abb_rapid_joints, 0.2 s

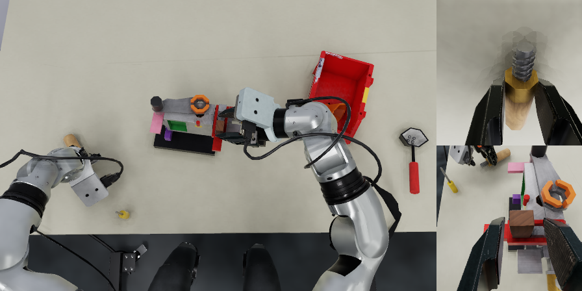R joints -75 -46 38 20 43 34 66, 348 2 172, 5 87 -48, 100 -7 -1, 34. L joints -89 78 -106 17 26 -31 -40, 290 298 15, 20 17 -97, -60 80 1, 24. Camera 137 -6 823, 26 2 -97, 8 -100 0
T_ROB_R: MoveAbsJ [-74.7,-46.3,37.9,20.1,42.5,34.1,66.4], vmax, fine, tool0;
T_ROB_R: g_MoveTo 34.1;
T_ROB_L: MoveAbsJ [-89.2,77.8,-106.1,16.7,25.6,-30.8,-39.6], vmax, fine, tool0;
T_ROB_L: g_MoveTo 24.0;

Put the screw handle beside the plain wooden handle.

T_ROB_R: MoveAbsJ [-75.1,-48.6,37.5,21.1,42.6,33.2,69.2], vmax, fine, tool0;
T_ROB_R: g_MoveTo 40.6;
T_ROB_L: MoveAbsJ [-95.4,81.9,-104.5,11.7,24.0,-35.9,-42.7], vmax, fine, tool0;
T_ROB_L: g_MoveTo 10.1;
